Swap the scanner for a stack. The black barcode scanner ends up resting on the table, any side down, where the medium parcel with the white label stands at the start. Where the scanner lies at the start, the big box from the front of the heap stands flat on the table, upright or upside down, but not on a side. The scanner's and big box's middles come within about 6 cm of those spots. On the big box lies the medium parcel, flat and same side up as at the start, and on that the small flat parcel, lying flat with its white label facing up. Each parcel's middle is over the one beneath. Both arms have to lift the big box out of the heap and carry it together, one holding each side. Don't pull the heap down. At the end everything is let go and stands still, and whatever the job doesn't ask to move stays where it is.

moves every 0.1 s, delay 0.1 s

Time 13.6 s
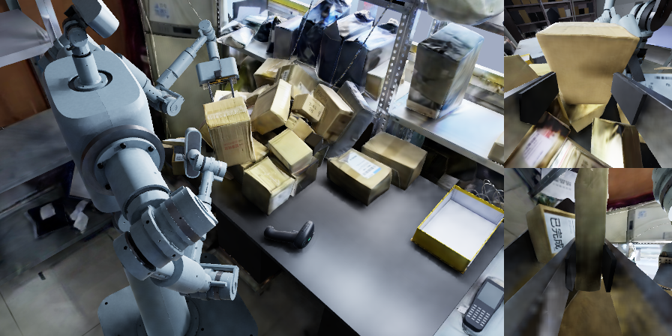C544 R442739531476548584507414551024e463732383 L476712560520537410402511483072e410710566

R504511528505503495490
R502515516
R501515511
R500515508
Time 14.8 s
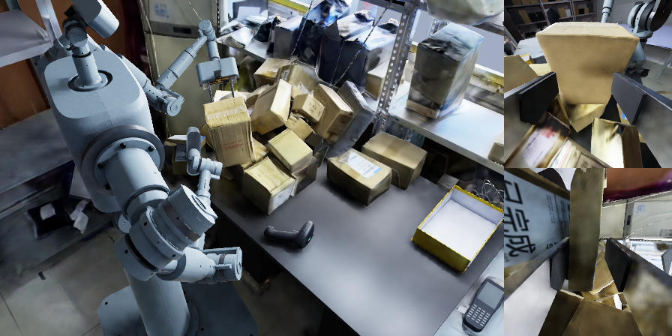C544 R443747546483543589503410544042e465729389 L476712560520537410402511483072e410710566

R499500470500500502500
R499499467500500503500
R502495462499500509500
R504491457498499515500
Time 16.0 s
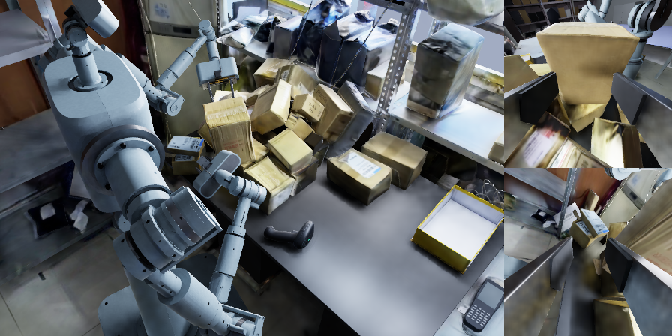C544 R463728493464552578569458559040e480734360 L476712560520537410402511483072e410710566

R541465506480528501483
R536467518483530495485
R526472519485526494484
R521474519487523493488
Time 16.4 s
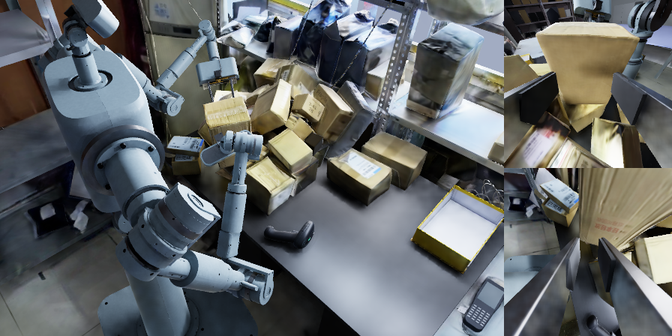C544 R479718493491573568588475539023e487728384 L476712560520537410402511483072e410710566

R514482514490517495493e517467547
R509486511494511497500e519473530
R507494505498505498500
R501497503
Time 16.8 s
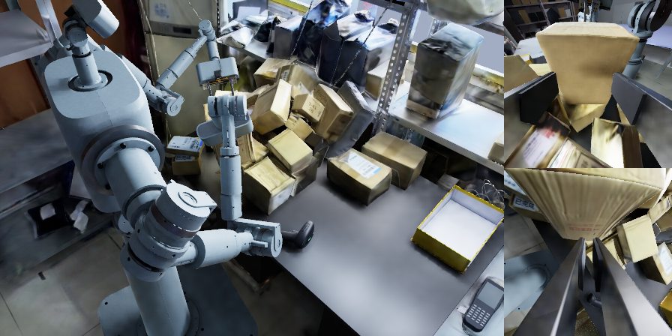C544 R487710499513583554595473518009e493714406 L476712560520537410402511483072e410710566

hold
hold
R496501511 L502501490
R493503521 L503501481
R492503521e507490510 L502501481
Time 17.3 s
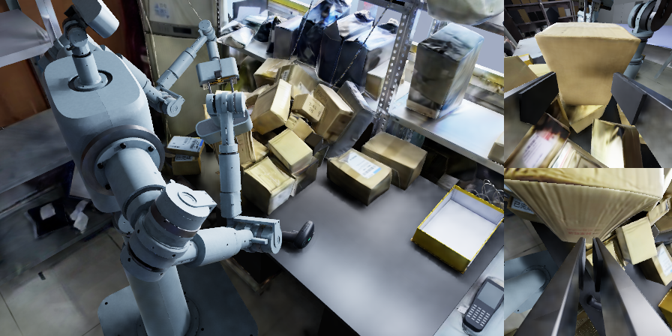C544 R486710502514583554595472517008e493713407 L476712558520538410402511483072e411711565

R494501518e513488508 L502501485
R497500514 L502500488
R498500512 L502500490
R499500507 L501500494
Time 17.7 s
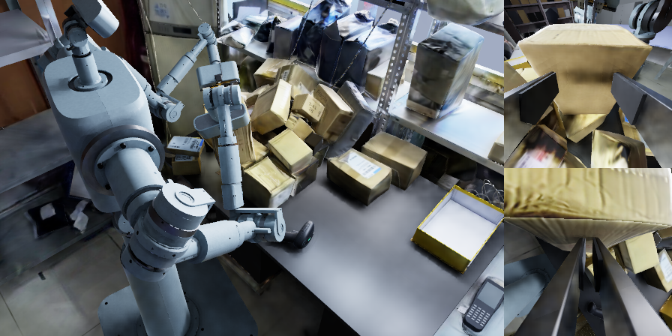C544 R484711509514583554595472517008e495710411 L477712552520537409402511483072e411714560

Re508496501
Re508497500
hold
hold
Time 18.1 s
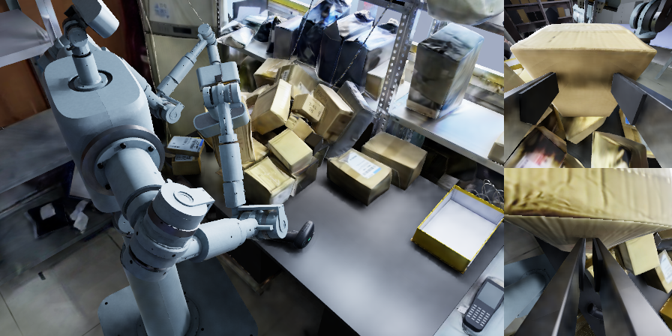C544 R484711510515583554595472517008e496708412 L477712551520538410402511483072e411714559

hold
R500499502 L500500498
R499499505 L500499496
R500490503 L501491496500499500500
R502482500e514486508 L501483497
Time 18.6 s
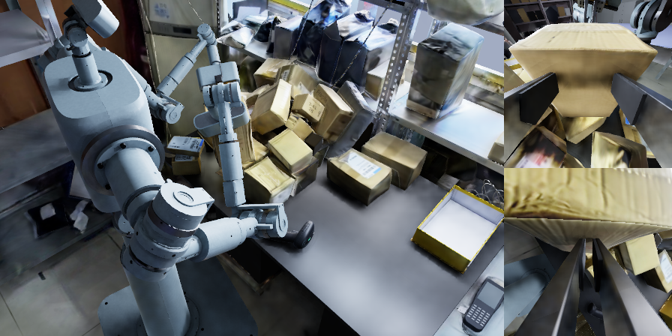C544 R484711510515584553595472517008e497707412 L477711551520538410402511482072e412714559

R508480494500497501500e521486502 L504480491499497501500
R514479488501494501500 L507481484499495501500
R523480480501491503500 L511482474499492503500
R531480472500489504500 L515481466499489504500
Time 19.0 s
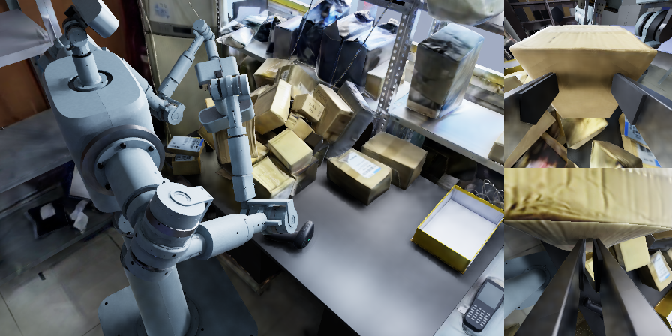C544 R489704506510584553594474523008e504703412 L479704546525538411403508476072e415715554

R540479464500488505500 L520479456499487504500
R543478459499487505500 L524478449499487505500
R544482454500491504500 L529482445499491504500
R543487451500495503500 L533486443499495502500e504506474
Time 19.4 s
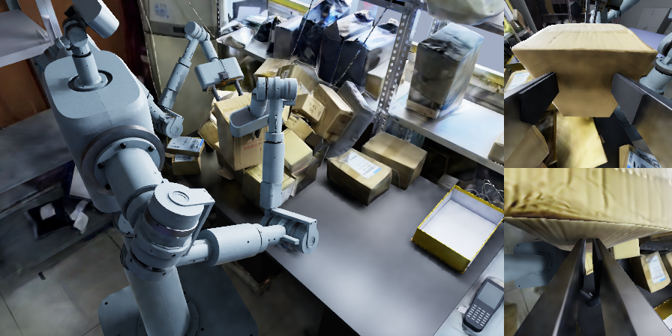C544 R505695489494585552590482540008e517702402 L489695527538540417409501459072e419718539

R541493448500500502500 L536493443499500501500e501504486
R538497447501504501500e510511468 L537500445500503501500
R536500448501505500500e506513468 L538501447500505501500
R535502446501505500500 L540500444499506500500e514492497
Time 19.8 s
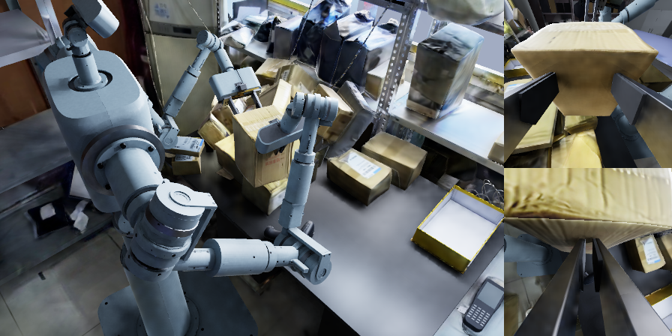C544 R521693467492585552590484540008e525704388 L505694504538540417409500458072e422718530

R534501447501505500500 L539500447500505500500e512491506
R535501447500505500500 L537503448501506501500
R536504447500505500500 L538504447500505501500
R537506446500504500500 L540505445499503500500e520484497
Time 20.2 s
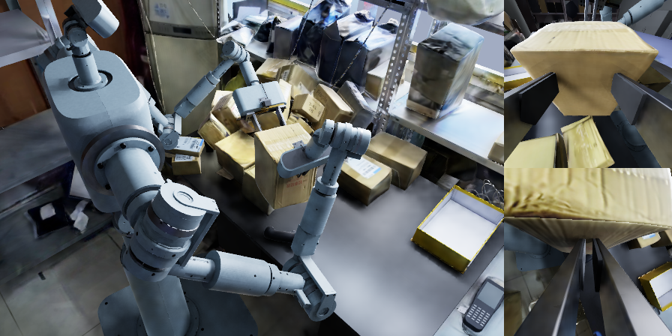C544 R536693443496585552593484533008e529707371 L522694482532540414406500465072e430714527

R538513448500501500500 L537512446e513489500
R539519449501499500500 L534520448501499501500
R539527452500496500500 L531526449500496501500
R538532456500494500500 L527530452499494501500e499503488
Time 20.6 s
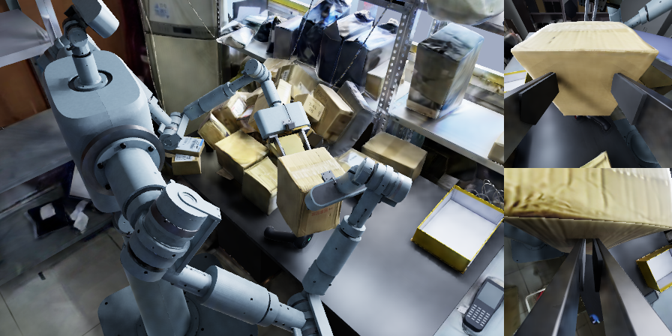C544 R550698424496585553593484533008e529709352 L537699463531540414406500466072e435709524

R538539460500492501500 L525538453500491501500e492508491
R537543464500490501500 L521544457501490501500
R533542467500490501500 L518542459499490501500
R531539470499490501500 L517539461499490501500e493507494
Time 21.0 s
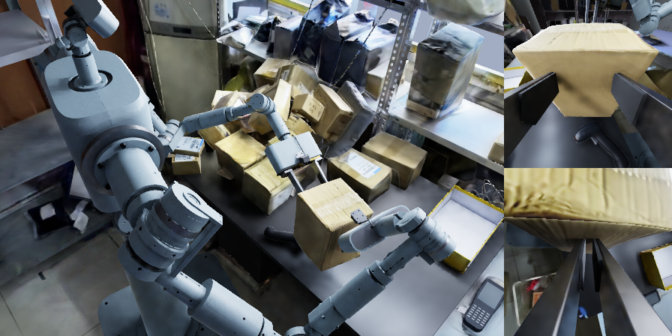C544 R569716405489585552587484546008e526710332 L550717442544540420412501452072e433712516

R525533477499492501500 L513534469500492501500e498503501
R518527483500494500500 L509529477500495501500
R513521488501497500500 L509522483500496501500
R509516492500498501500 L507516488e507495508
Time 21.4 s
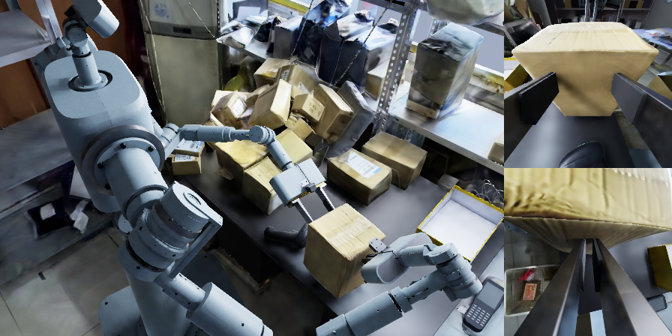C544 R579729396483585550582484555008e525708325 L556731430552540425418500443072e432714514

R507515494 L507514491e509493512
R507515494 L507515493500499500500
R506514495 L506513493
R505513496 L505512493e510491510
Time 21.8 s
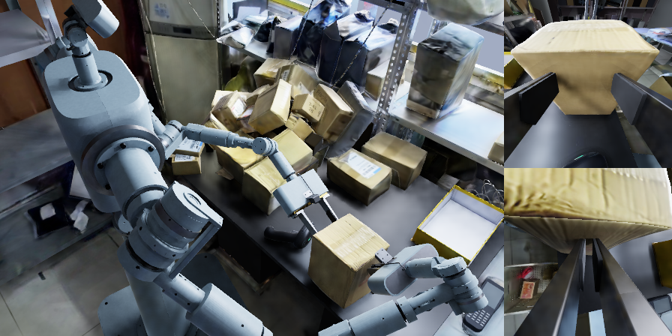C544 R582736393482585550581484557008e525708324 L559738426553541426419499442072e434711515

R502507498 L503506496e509492513
hold
hold
hold
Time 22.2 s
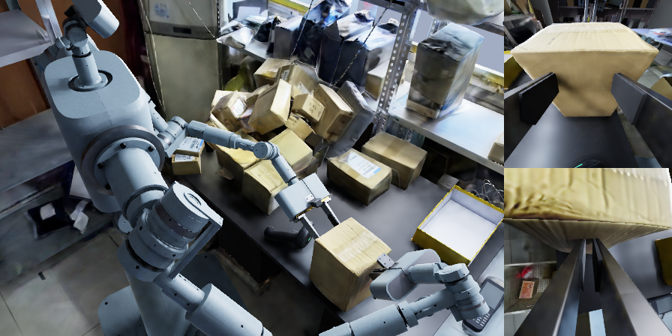C544 R584738391482585549581484557008e525708323 L560739425553540426419499442072e436710518

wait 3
R502500497 L497499504
R504500493 L495500507
R506490492 L490496515
R507480490 L485492521e489508528
R498467500500505502500 L476489534500501500500e483510540
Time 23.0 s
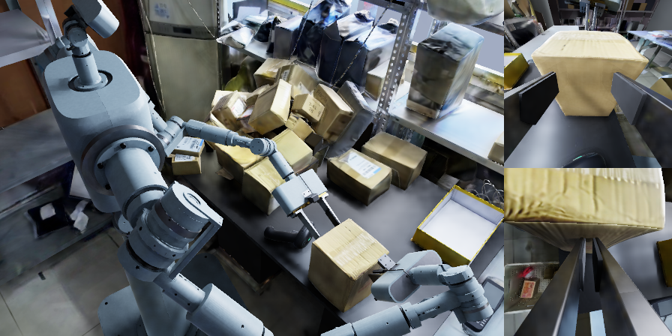C544 R583736390479584550580485558008e526707323 L557736428554539425419499441072e434712523

R487458510499511506500 L468487544501503501500
R473461526499515508500 L464485551502504503500
R464467537499517510500 L461484554502506504500
R456480542498517510500 L460483555502508504500
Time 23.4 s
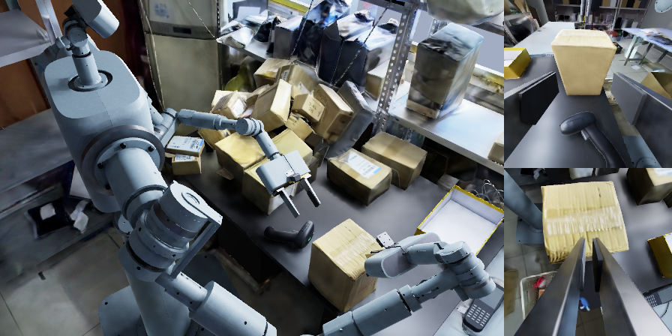C544 R576719396481583552591495542008e528707328 L542731446548542423416497446072e426715541

R455488544497516508500 L461484556502508504500e481496540
R453501545496514505500 L461484556502508504500e480495535
R453510544496512504500 L462483555502507504500
R451515543496511504500 L461484555502507504500
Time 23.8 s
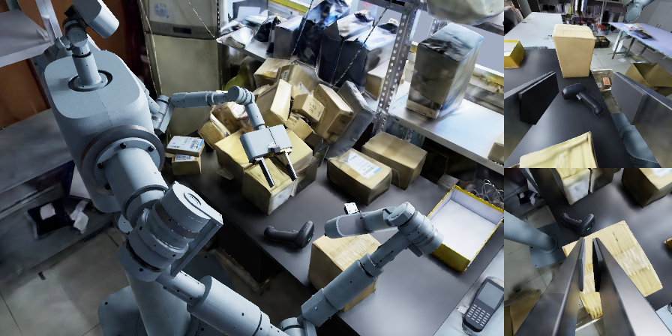C544 R557716415484584552598507519008e522715341 L524724469534547419410492457072e418712559

R452516544495511503500 L461484555502508504500
R453517543495511503500 L459488554501507502500
R453516543496510503500 L460490553499505499500e467499524
R452516544495510504500 L458493552498505497500e461505517
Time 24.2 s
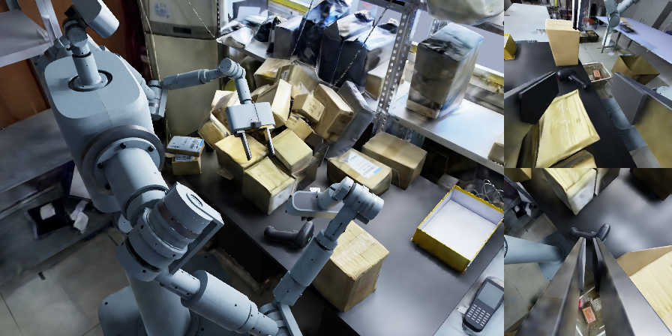C544 R539722430488587549599512502008e513722352 L509718489524550417406489467072e410707574

R452516543495510503500 L456496552497504496500
R453516542496510503500 L456500550495503494500
R451517543496510504500 L454504551495503491500
R451517543498507504500 L453507550494502490500
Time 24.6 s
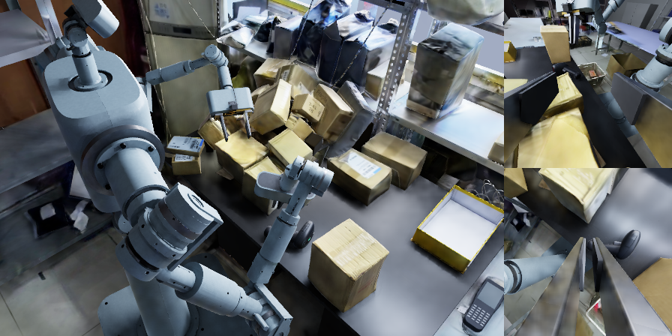C544 R520729448492590543597517484008e501727367 L490716511521544413403495474072e391708582

R451517543500506503500 L452508549493501489500e445512494
R451517542502504503500 L452509547492500488500e451513487
R450519541504502504500 L452510549492500487500
R450521540506500504500 L453513549495501487500
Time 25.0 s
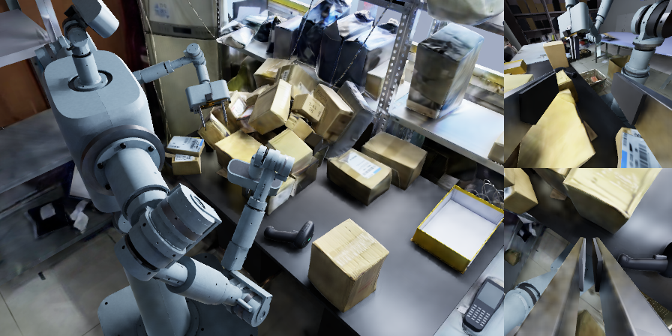C544 R497737469492589545594522474008e484730377 L467718534525529407403512478072e367712581

R450522539508498503500 L455515549497501487500
R450522538510496503500 L457521549501500487500e479502493
R449523538511494503500 L459527549505500486500e484503493
R451523536512494503500 L465533545510500485500
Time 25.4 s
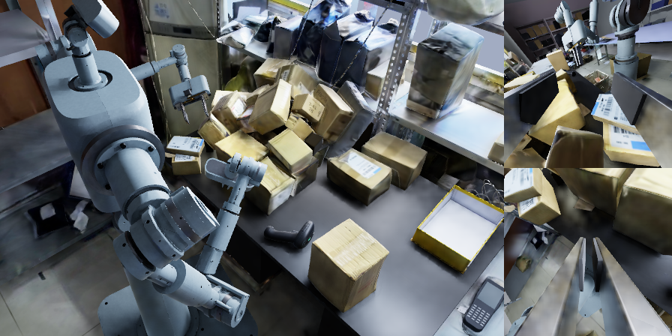C544 R477746487486581557594529481008e468733375 L448726555528522407408533480072e355712579

R450523537513494503500 L467539544513499485500
R450524536512493503500e482503487 L475549538515498487485
R451524535512493503500e489502492 L484556531515497489485
R456521533511494502500 L494556521513496491479e500512484
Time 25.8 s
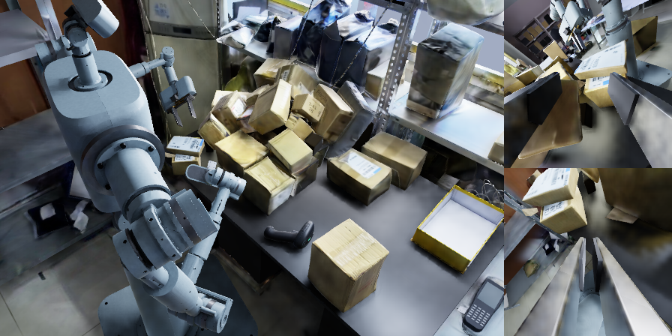C544 R459754502478570568594534494008e458735370 L436742571534532412416553487063e349711578

R461519528510495502500 L502553512511495494483e504516481
R472513521507496502500 L506539505507496496487
R480511512504497502500 L504526501505497499491
R491504507 L502512500
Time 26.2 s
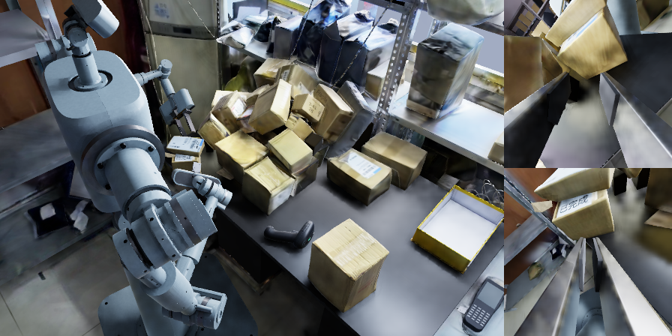C544 R442762515470557576592537508008e454735369 L436765578543543421423563493038e350716573

R497502501e505501500 L500503499
Re506501499
hold
hold
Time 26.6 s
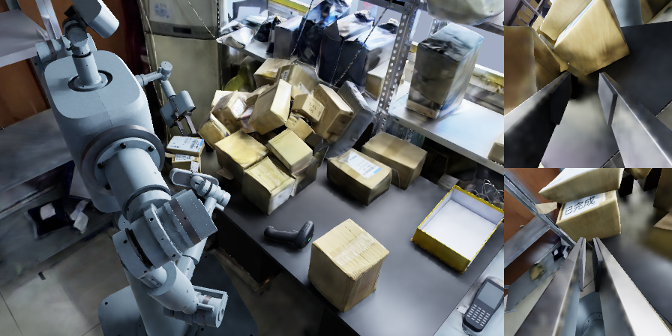C544 R440762516469556577592538510008e455735370 L437766578544544422423563493036e349717571

hold
R499505508500499500500 L499501491500499500500
R498510516500497500500 L497502482500497500500
R498511520500497499500 L496503477499496500500
R498511521500497499500 L497503477499497500500
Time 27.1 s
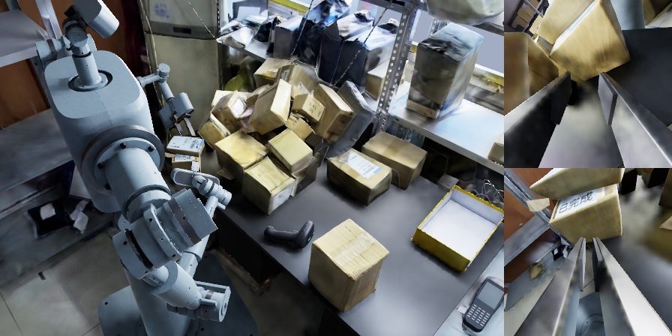C544 R440765519468556576592538511008e457734372 L436767574545544423423564491036e347718568

R497507517e516496517 L498502483
R499503512e516497512 L499501488
R500501510 L501501490
R499500510 L501500490e499506488
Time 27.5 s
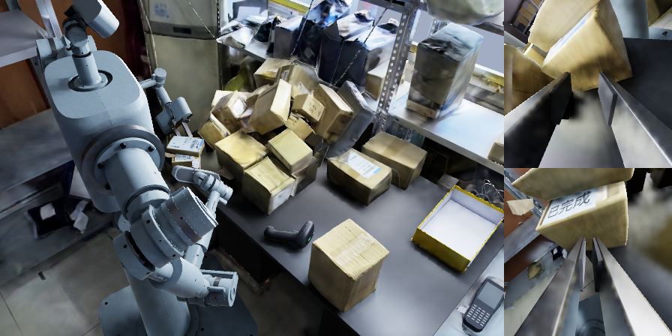C544 R439768526466556575592537514008e462733379 L435767567547544424424564489036e342721561

R499500506 L500500494e500504491
L501500498
hold
hold
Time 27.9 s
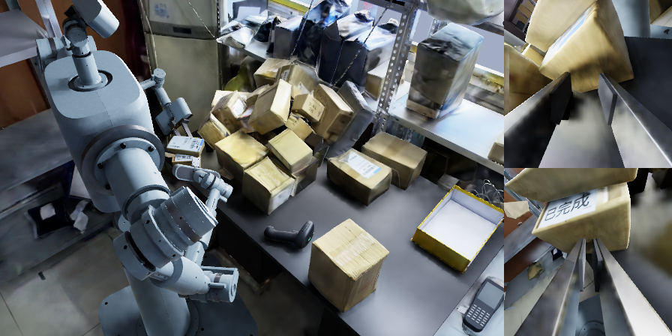C544 R439768528466557575592537514008e462732381 L436768566548545425424564489036e342722559

R499499500
R500499500 L500499499
R499490498 L499491496
R498482495e509501498 L498483494
R499477489e511503491 L500477487
R501475482 L502476480
R502470472500501500500 L504470471500501500500
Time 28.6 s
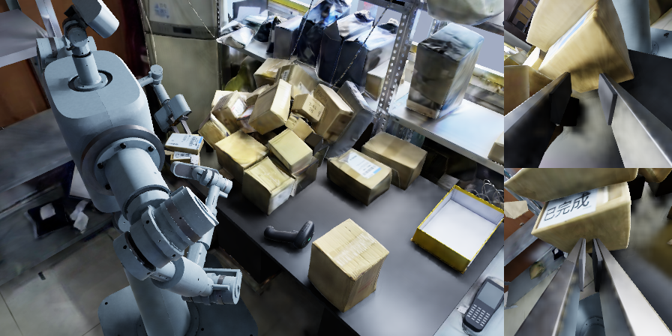C544 R439763525466557575592537513008e465733380 L435762563548545425424564489036e340722557

R504464464500502500500 L506464462500502500500
R512459461501504500500 L515459458499504500500
R520456460501505500500 L525456458499506500500e522510495
R532460467501507500500 L540458466500507499500e543510506
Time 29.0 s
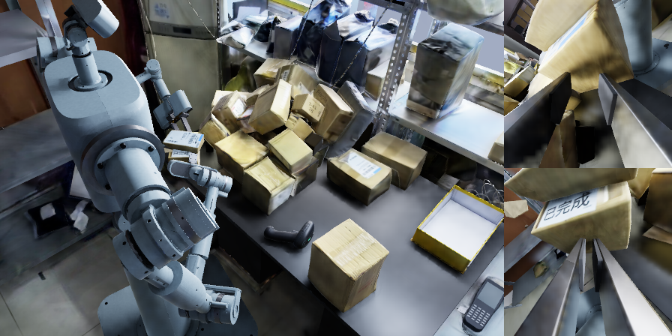C544 R442746508469558576592538509008e465735369 L440745547545545423422563492036e340724553

R540464475501508499500 L551462473500508499500
R545467478500508499500 L556466476500508499500
R548469480500507500500 L558468477500507499500
R551471477501505500500 L557470474500505500500
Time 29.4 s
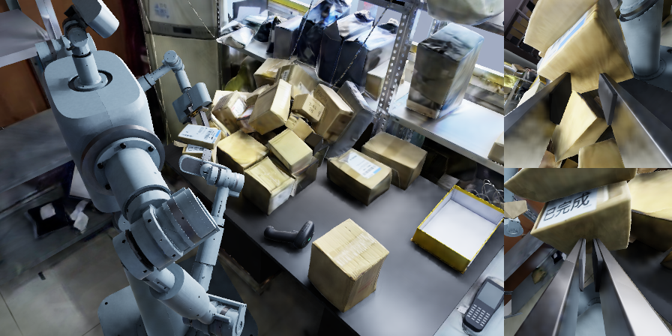C544 R456733498477558578593537500008e468736364 L458732536537545419422563500036e359726558

R553473474501503500500 L555471472500503500500e563497500
R554476469 L554473466e558499489
R556478467501499499500 L552474465499498499500
R555479463501496499500 L548478461499496499500
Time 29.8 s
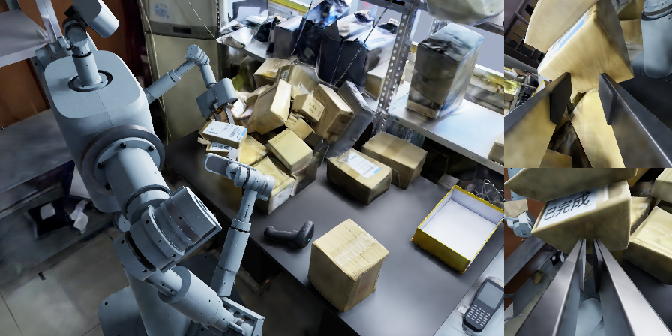C544 R478721487480557580592538496008e480735360 L482721525533546418422563503036e384725560

R555482462500495499500 L545480460499496500500
R556483462500496499500 L543480460500496500500
R555482461500495499500e532487484 L545480458500495500500
R554485459500495500500e529487484 L544483456499495500500e536496470
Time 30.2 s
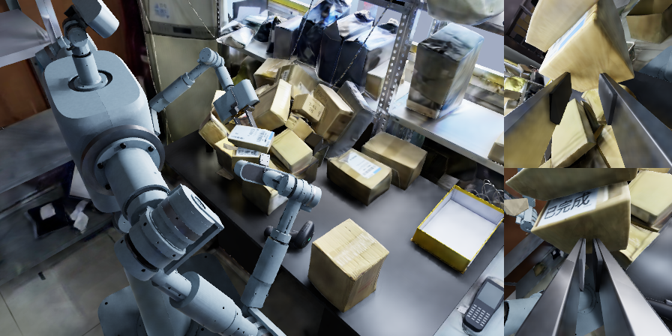C544 R503712468474557578593538504008e499729350 L505712507540545420422563497036e402724551

R553485459500496500500 L543485455499495499500e533495470
R551490455500496500500 L542488451499496500500
R551492453501496500500 L540491449500496500500
R548496451500496500500 L539495447500496500500
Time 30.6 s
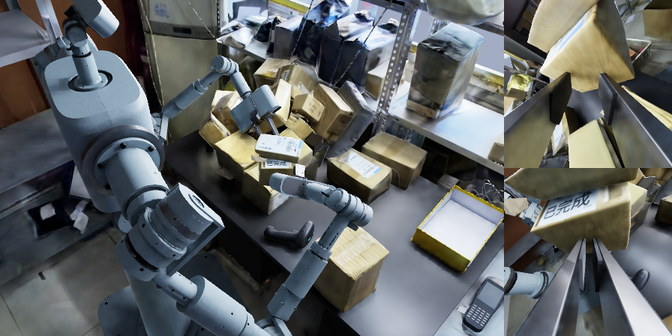C544 R525708450467557576592538511008e510723342 L523707488547545424423564491036e415721539

R546498449500496500500 L537498445499496500500e522490486
R544503447500497500500 L535502444499497500500e520489492
R541506448500497500500e509488478 L532507445500497501500
R540506447500497500500e510487481 L532507444500497501500
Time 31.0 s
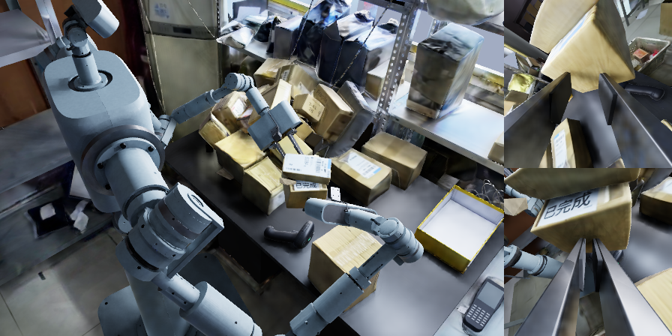C544 R541708431463557574591538516008e517717331 L538707469551544426424564486036e423718532

R541506446500497500500 L532506441500497500500e523485483
R537506449500498500500 L529506445500497500500e522483491
R533506455500498500500 L525508453500498501500
R528507464 L522505461500498500500
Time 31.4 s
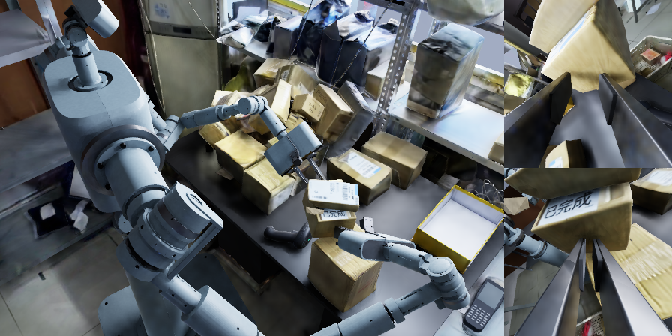C544 R559711405459557571590538522008e522710322 L553711443555545430425564482036e433712523

R523506473500499500500 L518505469e516484497
R516507481 L513508479e515485510
R513508486 L511510486500499501500
R511510490 L510510489
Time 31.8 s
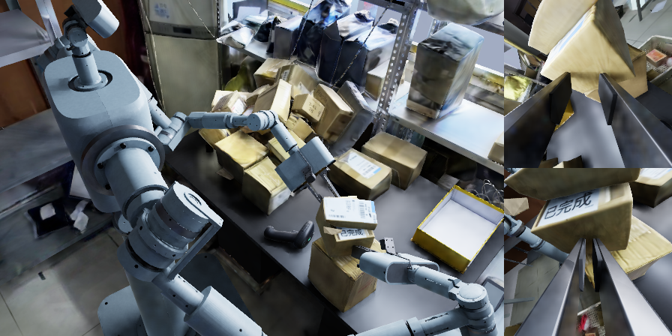C544 R568714394457557571589538523008e525706318 L561714432556545431425564481036e440706520

R510511491 L509510489e510488508
R509511492 L509510491e512486512
R509510493 L508511493
R505505496 L504506495
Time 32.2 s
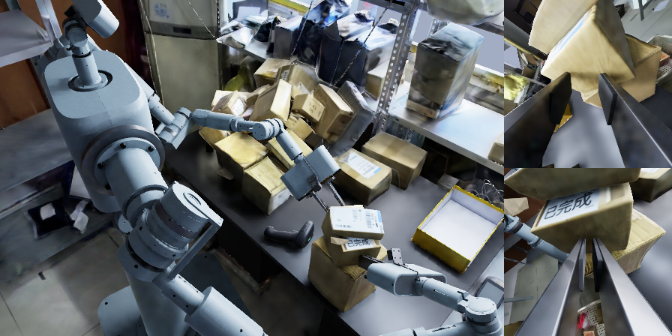C544 R572719390457557571589538523008e526705317 L565719428557545431425563480036e443702521

L501501498
hold
hold
R500500498 L499499502
